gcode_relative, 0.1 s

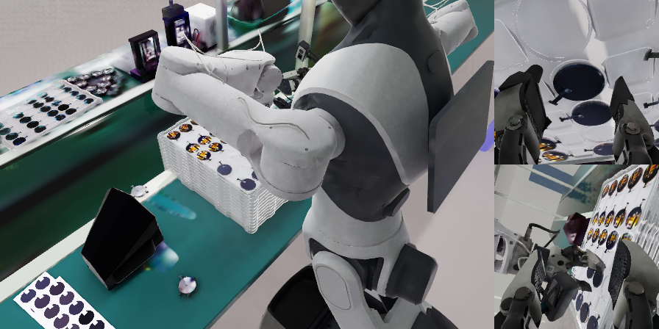R 376 -227 278, 58 82 -1, 34 -25 -91, 59. L 318 -44 169, 0 0 -100, -95 30 0, 55. Camera -237 624 937, 47 -52 -71, -74 -67 0

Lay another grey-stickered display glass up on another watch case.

T1 G91 G1 X0.0 Y0.0 Z0.0 A0.0 B0.0 C0.0 S60.5
T2 G91 G1 X0.0 Y0.0 Z0.0 A0.0 B0.1 C0.5 S43.8
